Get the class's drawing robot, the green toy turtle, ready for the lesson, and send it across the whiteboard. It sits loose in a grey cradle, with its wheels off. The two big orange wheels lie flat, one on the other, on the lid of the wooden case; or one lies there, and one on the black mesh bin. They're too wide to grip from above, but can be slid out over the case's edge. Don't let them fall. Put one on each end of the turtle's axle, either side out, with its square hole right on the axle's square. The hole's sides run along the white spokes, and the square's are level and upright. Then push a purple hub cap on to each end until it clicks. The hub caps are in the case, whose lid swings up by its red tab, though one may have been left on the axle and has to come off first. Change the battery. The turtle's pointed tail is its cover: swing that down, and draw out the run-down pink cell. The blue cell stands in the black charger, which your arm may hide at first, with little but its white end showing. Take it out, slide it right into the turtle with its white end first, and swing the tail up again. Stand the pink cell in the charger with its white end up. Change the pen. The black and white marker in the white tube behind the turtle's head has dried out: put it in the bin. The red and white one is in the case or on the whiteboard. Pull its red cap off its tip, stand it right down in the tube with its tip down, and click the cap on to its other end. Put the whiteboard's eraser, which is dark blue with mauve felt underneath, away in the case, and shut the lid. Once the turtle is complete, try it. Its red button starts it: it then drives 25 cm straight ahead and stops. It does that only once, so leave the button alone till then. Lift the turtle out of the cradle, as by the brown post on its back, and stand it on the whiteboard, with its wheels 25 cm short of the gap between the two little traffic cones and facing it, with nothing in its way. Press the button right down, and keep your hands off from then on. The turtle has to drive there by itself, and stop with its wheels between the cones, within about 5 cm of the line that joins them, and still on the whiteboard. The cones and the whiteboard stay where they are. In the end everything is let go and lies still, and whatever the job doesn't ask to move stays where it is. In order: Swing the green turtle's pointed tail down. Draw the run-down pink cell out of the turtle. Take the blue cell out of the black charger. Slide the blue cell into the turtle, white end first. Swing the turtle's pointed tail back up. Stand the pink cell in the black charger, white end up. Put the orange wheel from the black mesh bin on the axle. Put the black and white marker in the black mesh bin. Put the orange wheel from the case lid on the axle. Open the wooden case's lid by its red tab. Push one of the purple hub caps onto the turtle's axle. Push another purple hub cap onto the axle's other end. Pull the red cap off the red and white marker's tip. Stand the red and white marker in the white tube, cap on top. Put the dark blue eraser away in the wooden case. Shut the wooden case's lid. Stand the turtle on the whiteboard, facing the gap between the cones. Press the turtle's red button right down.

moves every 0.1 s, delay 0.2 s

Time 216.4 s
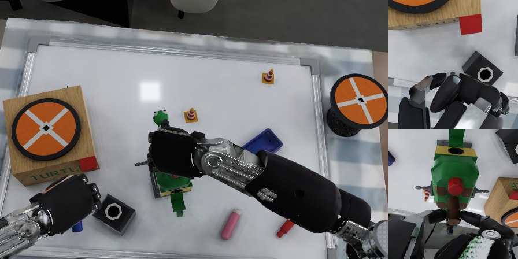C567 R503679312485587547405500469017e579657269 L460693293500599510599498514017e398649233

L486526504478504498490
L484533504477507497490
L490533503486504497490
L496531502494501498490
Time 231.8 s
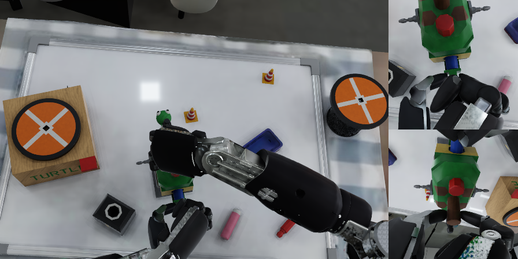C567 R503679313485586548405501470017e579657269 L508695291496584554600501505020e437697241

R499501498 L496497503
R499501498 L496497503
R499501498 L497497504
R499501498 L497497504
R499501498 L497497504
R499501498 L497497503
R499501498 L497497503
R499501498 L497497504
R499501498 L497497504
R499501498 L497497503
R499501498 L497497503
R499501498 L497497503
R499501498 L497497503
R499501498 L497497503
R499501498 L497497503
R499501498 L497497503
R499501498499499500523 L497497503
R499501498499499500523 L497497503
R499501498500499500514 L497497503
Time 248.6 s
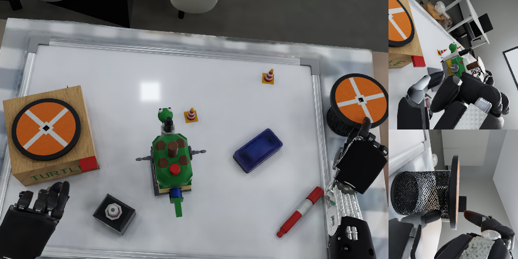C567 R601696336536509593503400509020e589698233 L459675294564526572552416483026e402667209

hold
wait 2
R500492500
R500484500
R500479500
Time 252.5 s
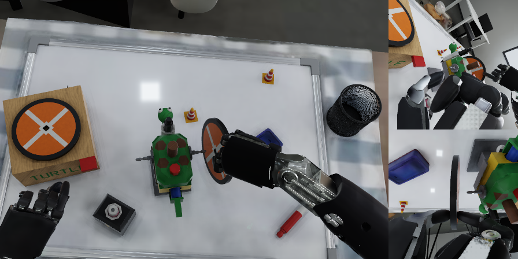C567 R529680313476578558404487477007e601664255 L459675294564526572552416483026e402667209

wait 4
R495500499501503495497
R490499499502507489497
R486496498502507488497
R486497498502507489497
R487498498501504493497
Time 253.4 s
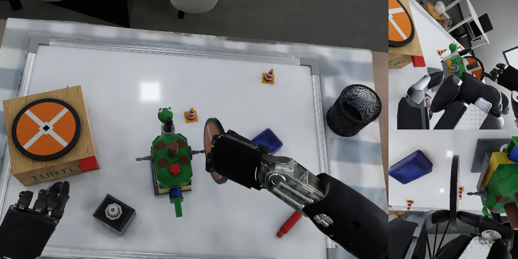C567 R527681313489579560401498484007e598664257 L459675294564526572552416483026e402667209

R489498498500501496497
R492499499
R491499498
R495499499e498493503
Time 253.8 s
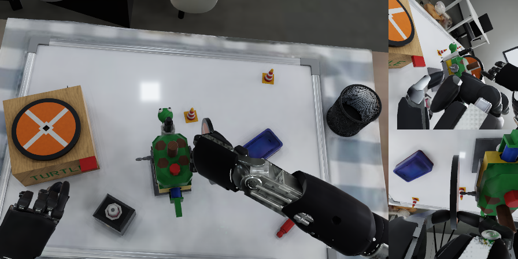C567 R522680313500580561401508490007e592663261 L459675294564526572552416483026e402667209

R498499500e501493502
hold
hold
hold
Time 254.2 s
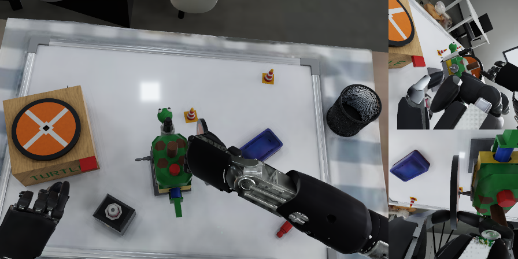C567 R520680312500580561401508489007e591662263 L459675294564526572552416483026e402667209

R496499499
R490499498
R488500497
R490500498
R491499498e495492504
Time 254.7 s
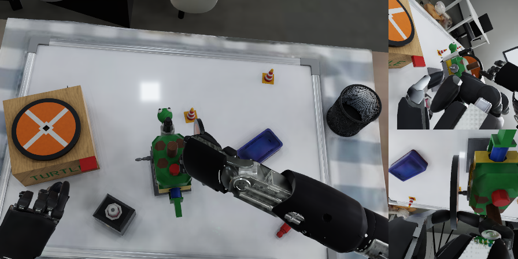C567 R518680312500579561401508490007e590662263 L459675294564526572552416483026e402667209

R491499498e496490505
R496500499
hold
hold
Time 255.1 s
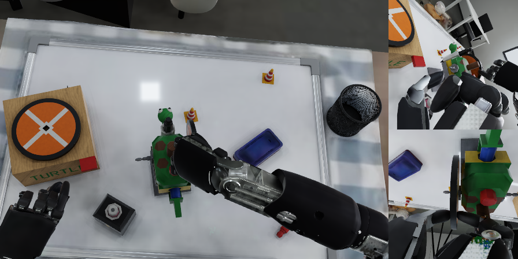C567 R514680311500579561401508490007e588660265 L459675294564526572552416483026e402667209

hold
R499500499501500500526
R499500499501500500526
R499500500500500500514
hold
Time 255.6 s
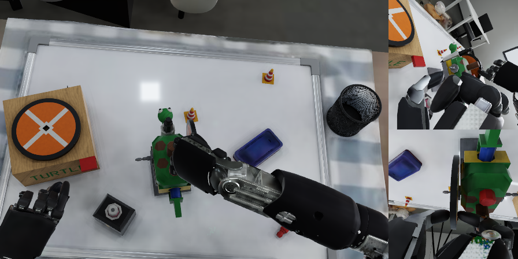C567 R514680311500579561401508490016e588660265 L459675294564526572552416483026e402667209

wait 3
R501487491
R501476483
R499475497500494501500
R498480513498490502500e502478503
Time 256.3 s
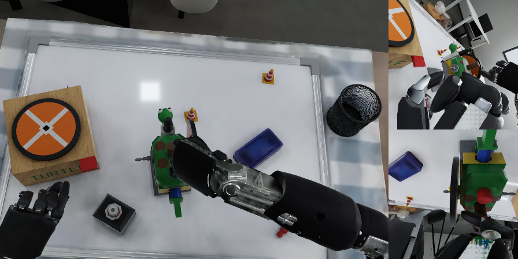C567 R514677309501580561401508490022e588658265 L459675294564526572552416483026e402667209

R495488522497490502506e496480505
R490494524498488502506
R484502522498489502500
R481505520498490502500
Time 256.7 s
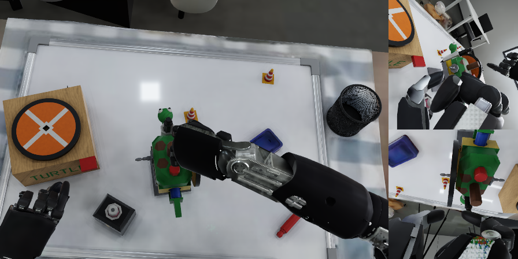C567 R512670314489581557403504475024e586652267 L459675294564526572552416483026e402667209

R480508515498491501500
R482509513499494501500e481490506
R490506507500497500500e490490503
R499501503
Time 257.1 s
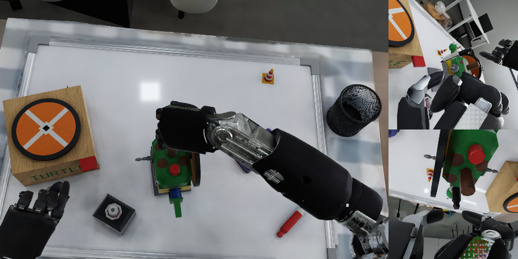C567 R504672322478582552408500461025e579651270 L459675294564526572552416483026e402667209

hold
hold
R498508505
R496515509499500500500
R496516509
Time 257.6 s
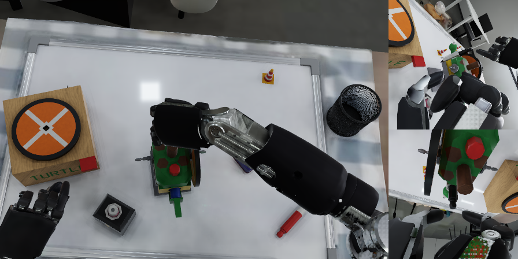C567 R503673323477582552409501459025e577649271 L459675294564526572552416483026e402667209

R497514508
R498508505e496497501
R500503502e499495501
R501499501500500500472
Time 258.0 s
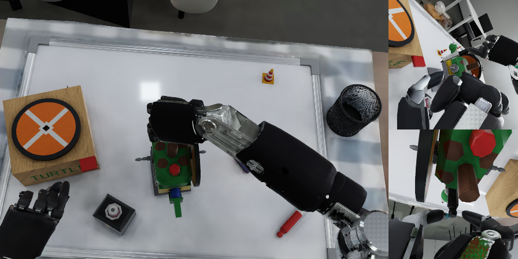C567 R501679327477583551409500459025e573650271 L459675294564526572552416483026e402667209

R502500501500500500472
R501500500500500500495
R501500501500500500495
R501500501500500500495
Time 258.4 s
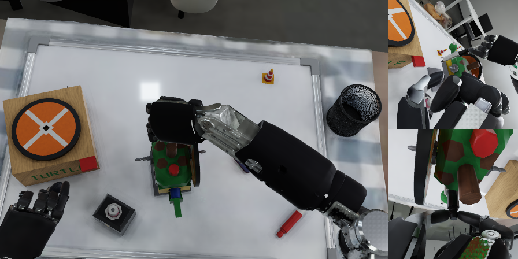C567 R501679327477583551409500459010e573649272 L459675294564526572552416483026e402667209

R501489500
R501477500
R501469501
R501468501
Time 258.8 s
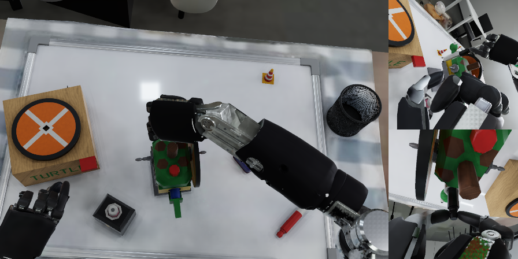C567 R501677327477583550409500459010e573648272 L459675294564526572552416483026e402667209

R501468501
R501468501e500475499
R501473501e500475498
R502478502
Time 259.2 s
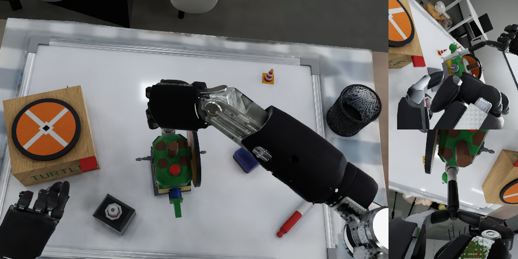C567 R501665327477583550409500458010e572643272 L459675294564526572552416483026e402667209

R501489501
R501496501
hold
hold
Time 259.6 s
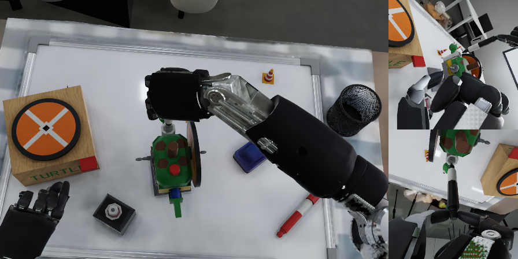C567 R501657327477583551409500459010e572635271 L459675294564526572552416483026e402667209

R513494503502505507495
R525489505504509514495
R541487507506514521495
R549485508507518526495
R558492510507520527495
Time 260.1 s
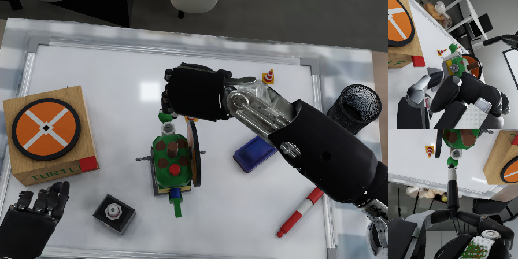C567 R508653328470576558406488468010e581638269 L459675294564526572552416483026e402667209

R560498509507521527495
R561505510506521523495
R560509509505520520495
R560513510503518515495
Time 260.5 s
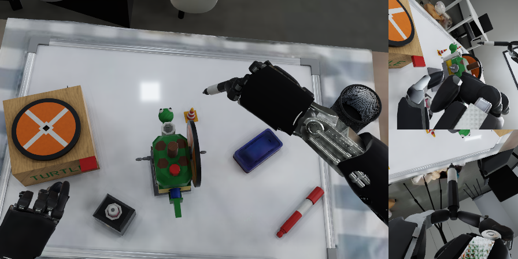C567 R532649332465554577412453492010e602646258 L459675294564526572552416483026e402667209

R560516510501517512495
R560517510498516508495
R560518511495515505495
R560516511493513502495
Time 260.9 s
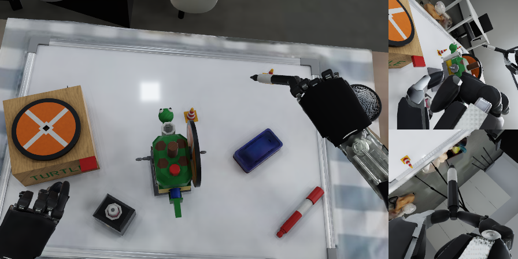C567 R558654335476544587425435512010e613651247 L459675294564526572552416483027e402667209

R560517511490512499495
R560515511487512497495
R560514511485511496495
R553509510486509496495
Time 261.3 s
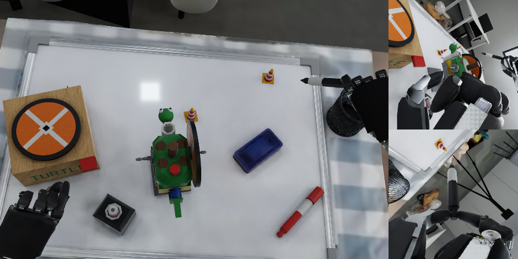C567 R583662339492554583430437534010e616651241 L459675294564526572552416483027e402667209

R546507509486508495495
R533505507489506496495
R524504505492504497495
R512503503496502499495
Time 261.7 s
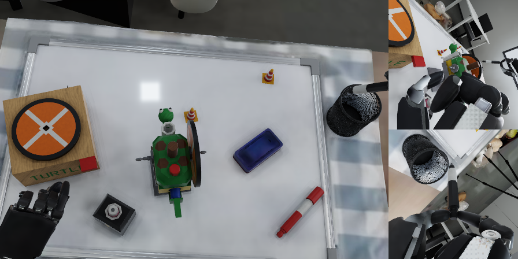C567 R605666342505571570433451555010e616648243 L459675294564526572552416483027e402667209

R503501501
R499500501
R499500500
hold
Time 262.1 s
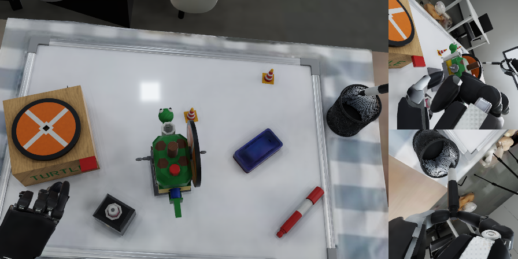C567 R609666343508575566434454560010e615648245 L459675294564526572552416483027e402667209

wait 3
R500516500
R500532499
R499544498
R500547498
R500539499
R500530499
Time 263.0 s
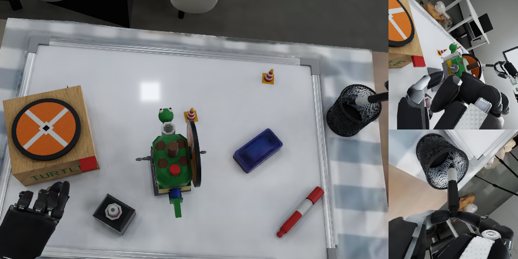C567 R609679343508574567434454559010e614652244 L459675294564526572552416483027e402667209

R500516500500500499526
R500506500499500499526
R500500500500500500515
R500500500500499500505
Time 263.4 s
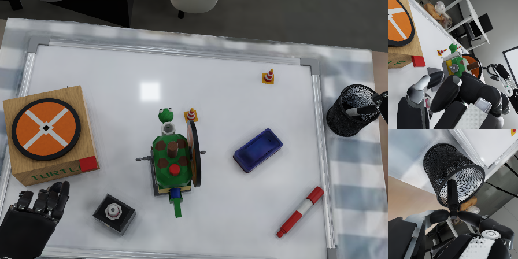C567 R609689342508575566434454559013e613656245 L459675294564526572552416483027e402667209

hold
hold
hold
hold
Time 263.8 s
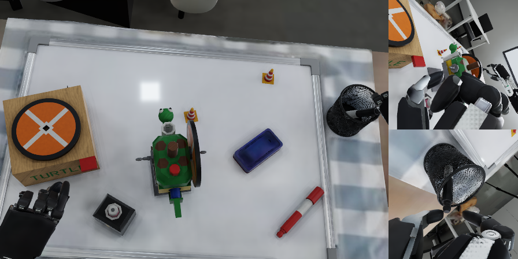C567 R609689342508575566434454559026e613656245 L459675294564526572552416483027e402667209

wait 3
R499487496 L499500501490500500507
R499474491 L497499502481500500507
R492468484502498503500 L496498502474500501513
R483470478503495506500 L495499503469500501512
R476484476504493508500 L495498503473502501514
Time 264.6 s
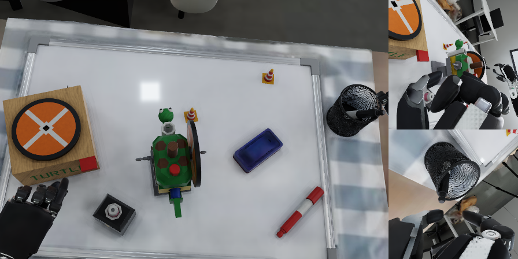C567 R608683340507575566433454559026e616653242 L458676295564540566552415501032e400662209

R471495477505491510500 L496499503478503501510
R470501476505490510500 L495500505478503501515
R472500477505491509500 L494500506477503501513
R471499478504492509500 L492500509479503500518
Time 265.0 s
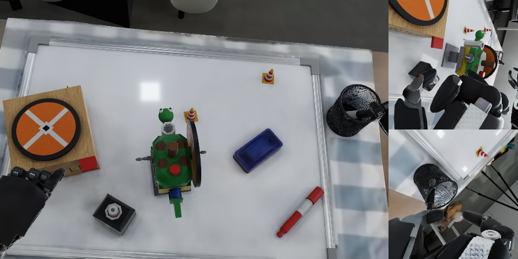C567 R597677330490569571434442547026e621651233 L456676296564564543554423534047e397652213

R471499478504492510500 L492501511480503498514
R472499478504491510500 L491502513482500497522
R473499478504491509500 L490503515483497497518
R473499479504492509500 L490505516484493497519
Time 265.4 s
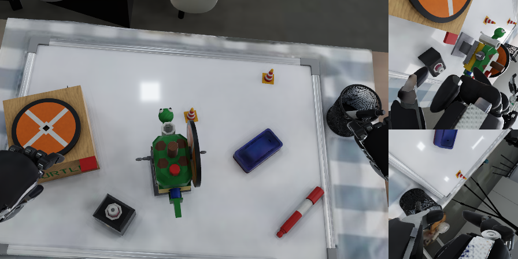C567 R584676322471561574437430534026e623651228 L453677300567573517554437555068e396646220

R473500479504492509500 L491505516485489498513
R473499479504492509500 L492505515485487499508
R472499479504492510500 L493504514485487500505
R471499478505491510500e499514495 L494504514484487500500
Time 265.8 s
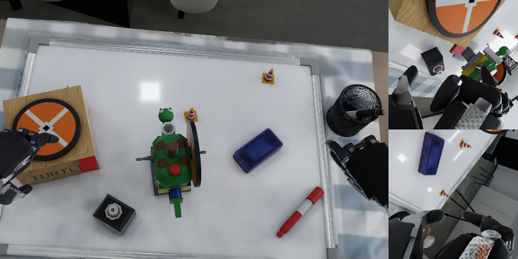C567 R574676314456552573442421522026e624652225 L449680305568573508546450574088e396645226

R471499478504491510500e498516496 L495504513483487500500
R470499477504491510500 L495504514480486500500
R469499477505491510500 L495504515478485499500
R474500480504492509500 L497503515478486497500
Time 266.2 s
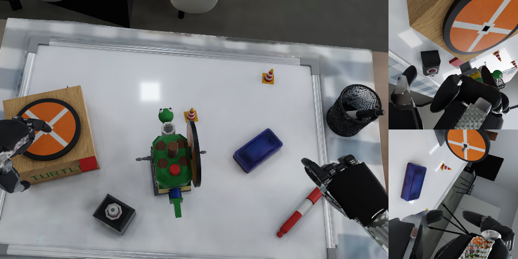C567 R560675305439538569454412507026e623658223 L445684311565576500526477594090e398646235

R479500484503494507500 L498503514478488496500
R489501491501497504500 L498502512483491497500
R496501497 L499501509488493498500e506490518
L500500505494496499500e503489510
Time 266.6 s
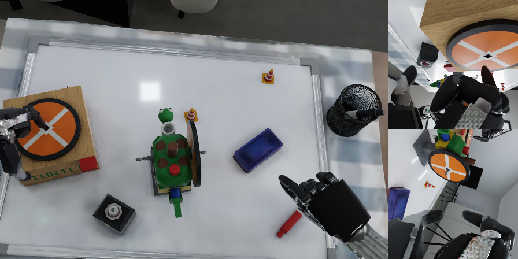C567 R550675298429527565463407497026e622662223 L443686315567573489508508599090e402649244

L498496504
hold
hold
hold
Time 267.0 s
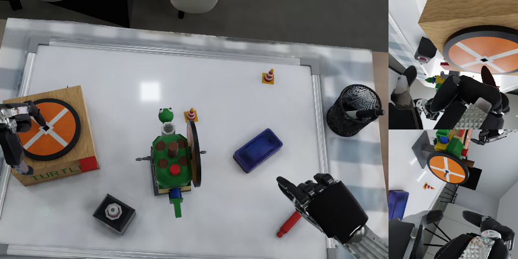C567 R550675297428526564464407497026e622662223 L443686317569570485502519598090e403647249

L500505500
L501510500
L502512499
L501510499e500493502
L503506491e497486497
L504504482
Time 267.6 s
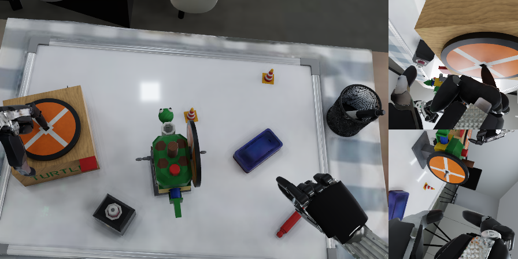C567 R549675297428526564464407497026e622663223 L444689317569571486502518598090e404648249

L505503479
L505502479
L506502479
L505502479e496485490
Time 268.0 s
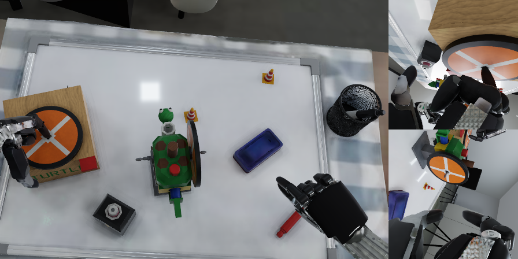C567 R549675297428526564464407497026e622663223 L446690311569571486502517598091e402643246

L503502487e498488495
L500502495
L500496498
L500489498
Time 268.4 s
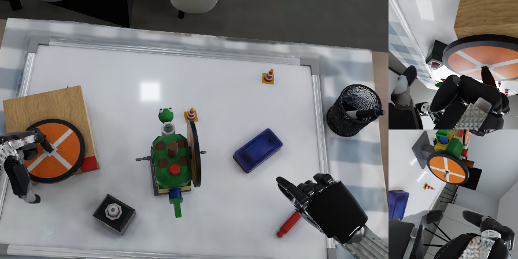C567 R549675297428526564464407497026e622663223 L447690306569571486502518598091e400638242

L500485500
L501486501
L501492500
L501497500
